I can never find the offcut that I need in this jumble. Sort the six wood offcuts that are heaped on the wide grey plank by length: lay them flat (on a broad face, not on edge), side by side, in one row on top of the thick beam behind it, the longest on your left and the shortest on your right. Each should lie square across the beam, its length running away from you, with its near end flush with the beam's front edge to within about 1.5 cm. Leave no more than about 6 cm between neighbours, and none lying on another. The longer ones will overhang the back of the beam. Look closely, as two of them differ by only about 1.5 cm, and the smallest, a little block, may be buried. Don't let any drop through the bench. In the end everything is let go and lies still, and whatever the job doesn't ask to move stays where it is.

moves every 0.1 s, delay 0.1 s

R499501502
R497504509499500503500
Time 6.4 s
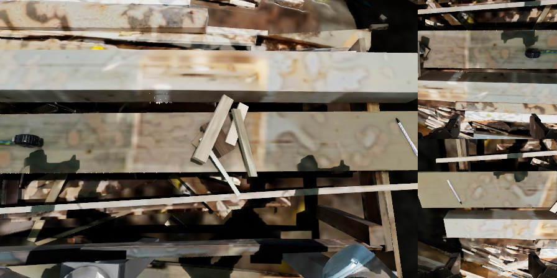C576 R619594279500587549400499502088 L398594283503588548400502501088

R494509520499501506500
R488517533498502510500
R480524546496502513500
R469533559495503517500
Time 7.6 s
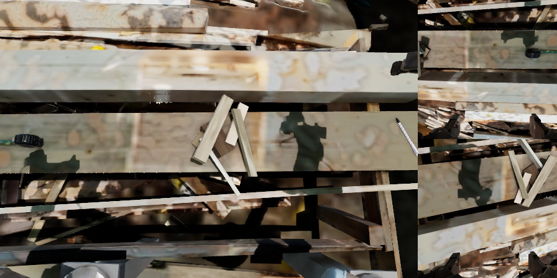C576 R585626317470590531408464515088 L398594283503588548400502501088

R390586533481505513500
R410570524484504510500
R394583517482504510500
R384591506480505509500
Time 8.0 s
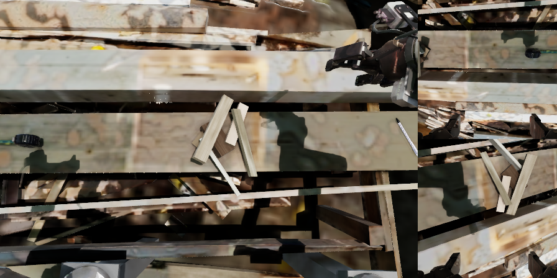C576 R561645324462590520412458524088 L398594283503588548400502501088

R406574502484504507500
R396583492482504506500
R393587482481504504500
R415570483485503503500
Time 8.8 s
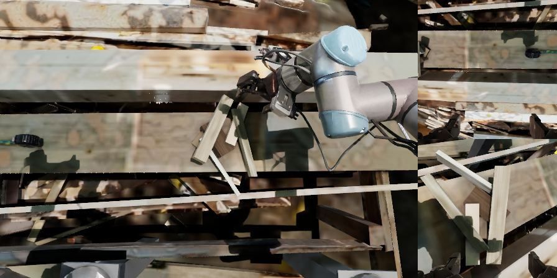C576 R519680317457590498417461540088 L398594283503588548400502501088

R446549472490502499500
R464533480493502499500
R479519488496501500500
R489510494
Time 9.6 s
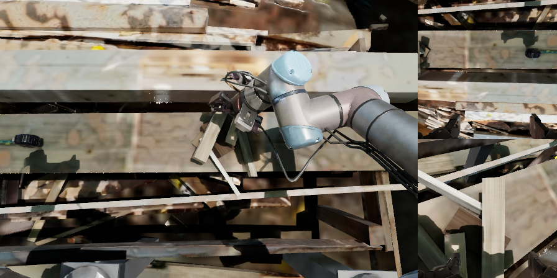C576 R505692310457590491418465545088 L398594283503588548400502501088

hold
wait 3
R498505499500500500473
R495511499500500500473
R493516498500500500473
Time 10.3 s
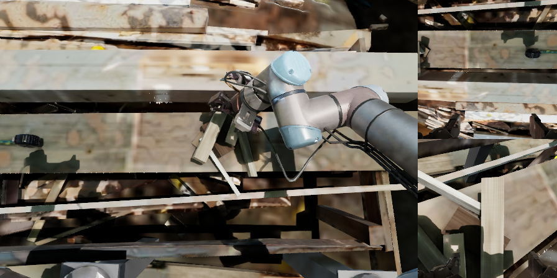C576 R505693310457590491418465545083 L398594283503588548400502501088

R491520498
R490521497500501500483
R490523497
R492518497
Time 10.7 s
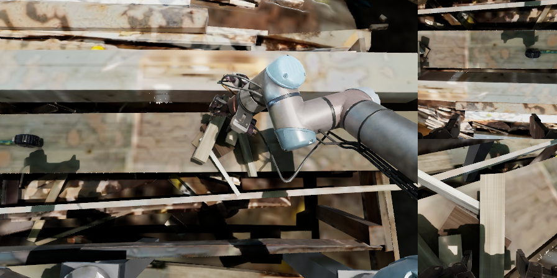C576 R502698310456590491418465545061 L398594283503588548400502501088

R492518497
R492519497
R493517497
R494515497
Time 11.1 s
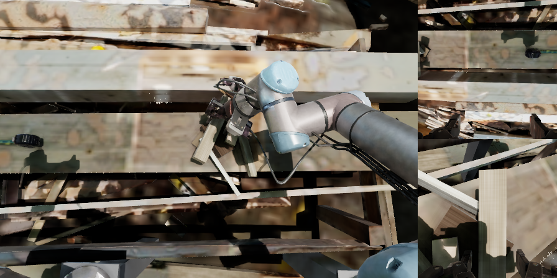C576 R500702310456590491418465546061 L398594283503588548400502501088

R495514498
R496510498
R498507498
R499504499
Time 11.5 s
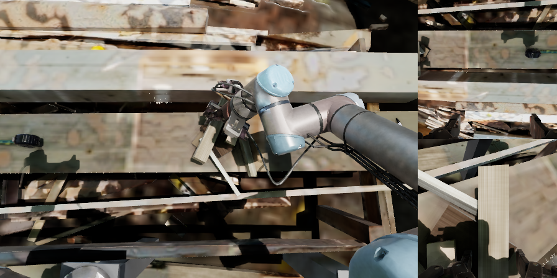C576 R499705309456590491418465546061 L398594283503588548400502501088

hold
R500501499500500499460
R501500499500500499460
R501500500500500499460
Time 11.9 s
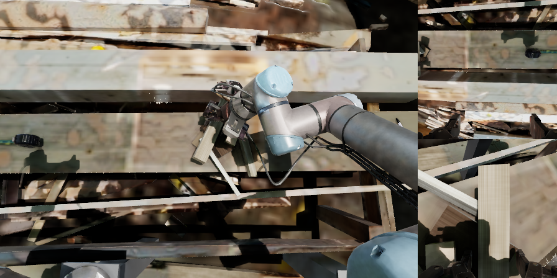C576 R499705309457590491418465546061 L398594283503588548400502501088

hold
R501500500500500500460
R500499500500500500460
R500499500500500500460
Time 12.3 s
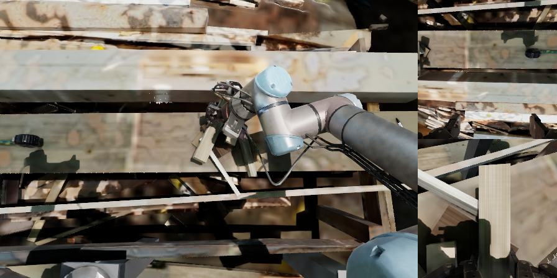C576 R499705309457590491418465546040 L398594283503588548400502501088

R500499500500500500460
hold
hold
hold
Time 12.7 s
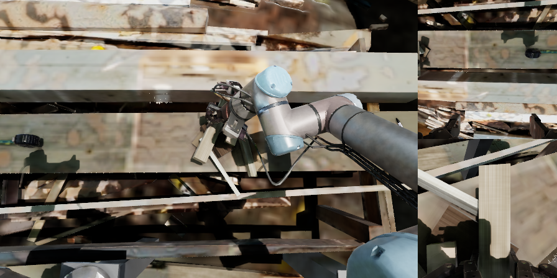C576 R499705309457590491418465546040 L398594283503588548400502501088

hold
R500496501
R499493500
R499475500
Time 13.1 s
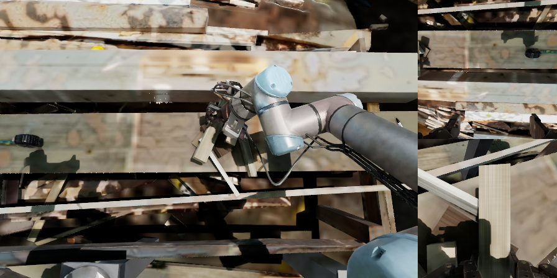C576 R499705309457590491418465546040 L398594283503588548400502501088

R499458500
R506444513503494495490
R512435526505488490490
R512448525505488490490
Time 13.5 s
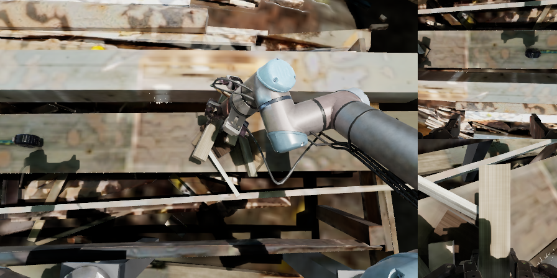C576 R500694311459591491416467543040 L398594283503588548400502501088

R510463520504490492490
R506478511502494495490
R503489506501497497490
R501495503
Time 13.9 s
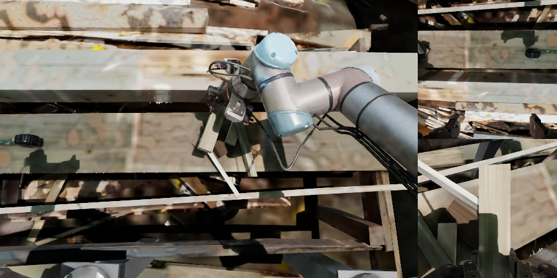C576 R502686315466594491411471536040 L398594283503588548400502501088

R500498501
hold
hold
hold
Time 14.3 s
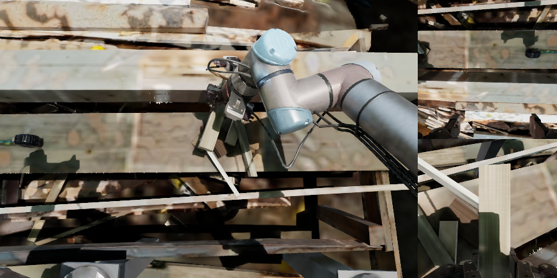C576 R502685316467594491411472535040 L398594283503588548400502501088

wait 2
R502502507501499500490
R508505527502497497490
R518510556505493493490
R530517587507488488490
R543523611508484484490
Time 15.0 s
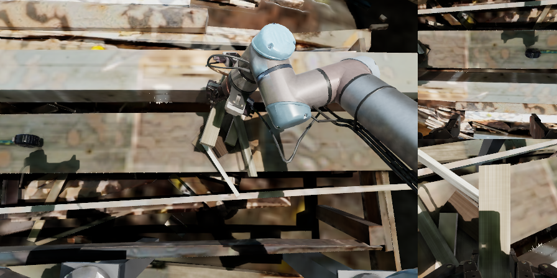C576 R504686324470595493409474531040 L398594283503588548400502501088

R537519592506486487490
R545522599506484485490
R551524600505483484490
R556526601505482483490
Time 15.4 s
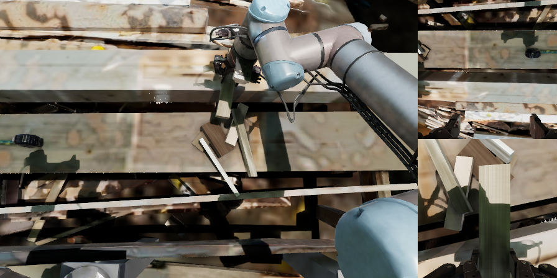C576 R514691348483598496403484517040 L398594283503588548400502501088

R556526592504483483490
R547522571503486486490
R533516547501491491490
R521510527500495494490
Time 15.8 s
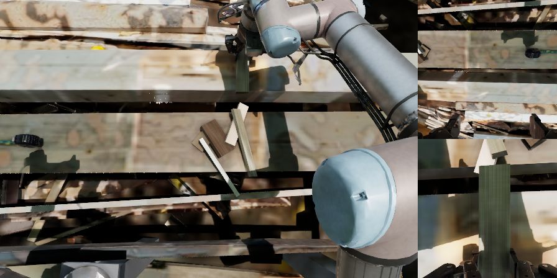C576 R526696370497600498400497503040 L398594283503588548400502501088

R512506514500497497490
R507504506
R504503503
R503503501
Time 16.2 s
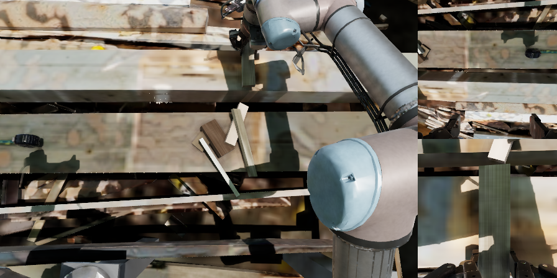C576 R528697372499600498400499501040 L398594283503588548400502501088

R502503501
R501502500
hold
hold
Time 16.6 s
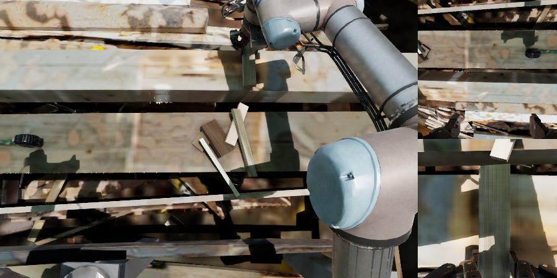C576 R529698373499600498400499501040 L398594283503588548400502501088

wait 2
R499506499500501499490
R499512499500501498490
R499518498499501496490
R499516498499500497490
R499515498
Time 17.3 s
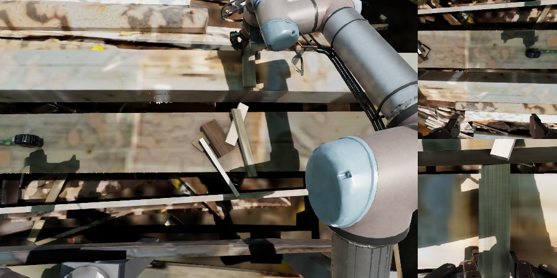C576 R529701372501600497400501502040 L398594283503588548400502501088

R499511500
R498508500
R498506500
R498504500501500500514
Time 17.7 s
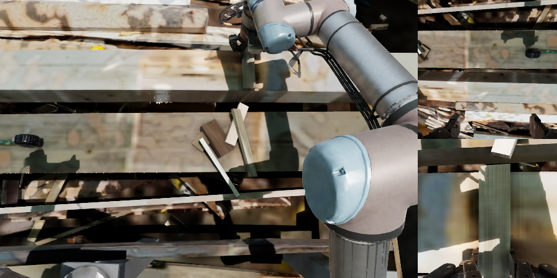C576 R529703372502600497400502501040 L398594283503588548400502501088

R498502500501500500514
R499502500500500500514
R499501499500500500514
R499500499500500500514
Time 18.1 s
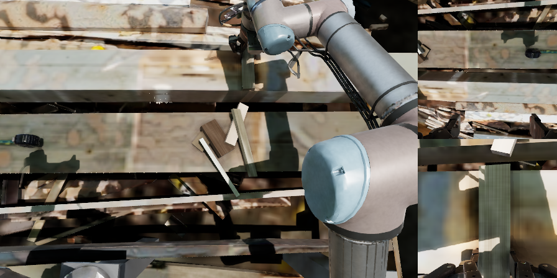C576 R529704372502600497400502501054 L398594283503588548400502501088

hold
hold
hold
hold
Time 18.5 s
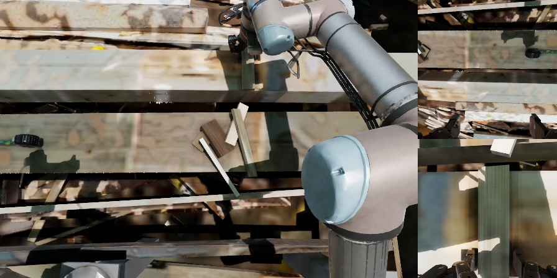C576 R529704372502600497400502501054 L398594283503588548400502501088

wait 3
R500488501
R500477501
R500470501
R500465501
R499456487502496506491
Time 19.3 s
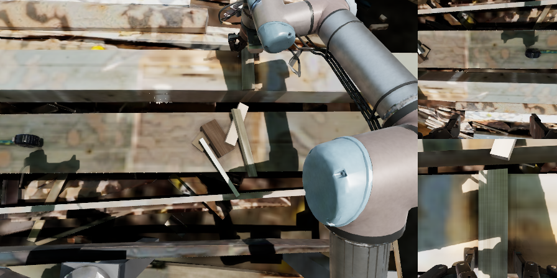C576 R529698372502600497400502501054 L398594283503588548400502501088

R498448473504492513491
R498457474504492513491
R500469479504493511490
R500482487503496507500
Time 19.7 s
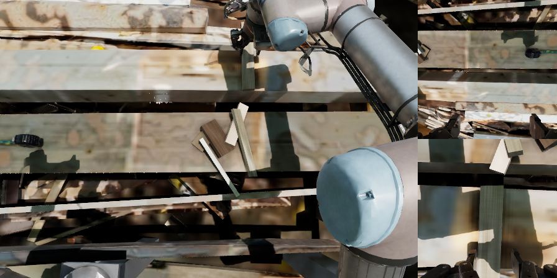C576 R528688366493600500400493495045 L398594283503588548400502501088

R500490494501498503500
R501495498
R501497499
hold
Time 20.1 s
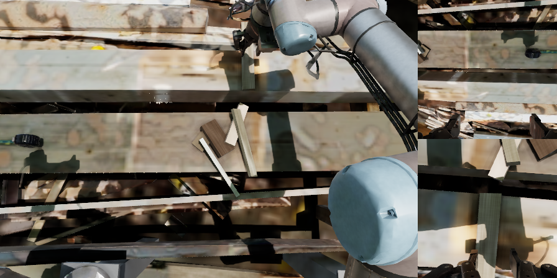C576 R528686365491600501401491494044 L398594283503588548400502501088

hold
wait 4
R500501500501500501500
R500504494501499502500
R500507486501498503500
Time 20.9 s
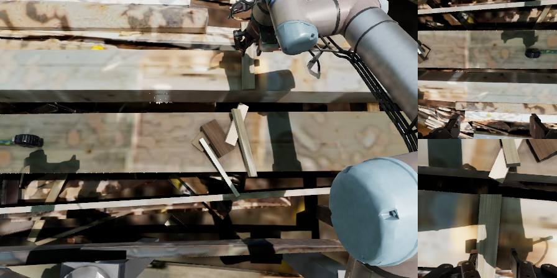C576 R528686365490600501401490494044 L398594283503588548400502501088

R501510474501497505500
R501513462501496506500
R502516450501495508500
R502519438502494510500
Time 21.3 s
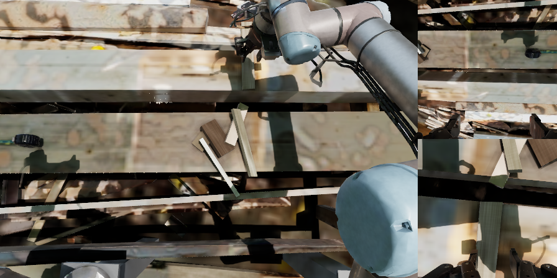C576 R528689359486599501401486492044 L398594283503588548400502501088

R503520426502493511500
R503521416503492512500
R503521407504492512500
R502520401504492512500
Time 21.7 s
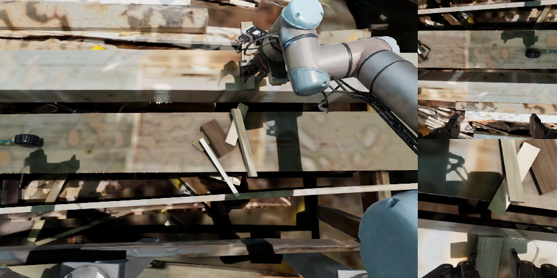C576 R529694341477597502404478485044 L398594283503588548400502501088

R502518397504492512500
R501515396504492512500
R501513399504493511500
R500510405504493511500
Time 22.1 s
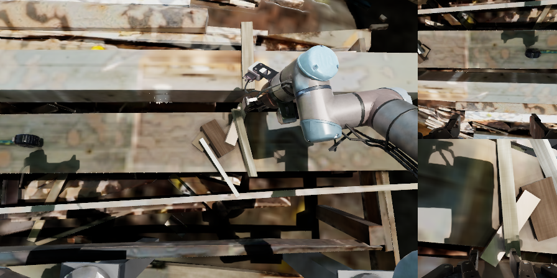C576 R530699314466594504408468478044 L398594283503588548400502501088

R500508415504494509500
R499506429503495508500
R499504448503497505500
R499502466502498503500
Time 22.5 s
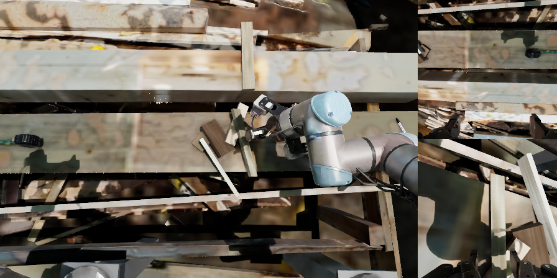C576 R530700297460592505411463473044 L398594283503588548400502501088

R499501480
R500500489
R500500495
R500500497
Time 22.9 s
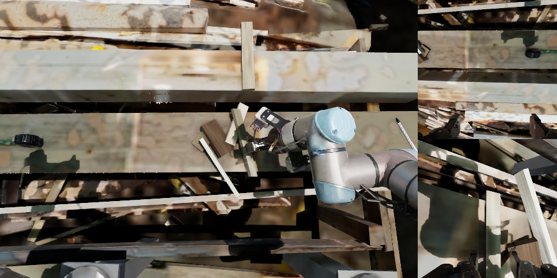C576 R530700293459591505412462472044 L398594283503588548400502501088

hold
hold
hold
hold
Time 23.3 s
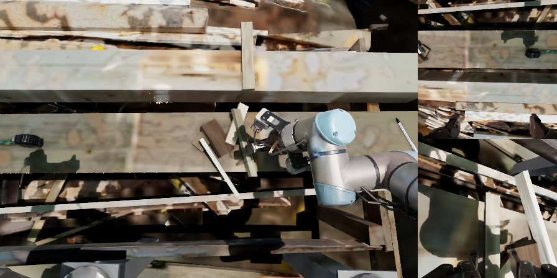C576 R530700292459591505412462472044 L398594283503588548400502501088

hold
R497505501
R495511501499500501500
R492516502
R490520501
R489522501
R489523501
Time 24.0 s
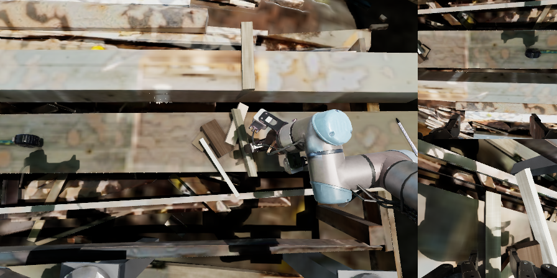C576 R528705292458591505412461472044 L398594283503588548400502501088

R491520501
R492518501
R493515500
R495511500
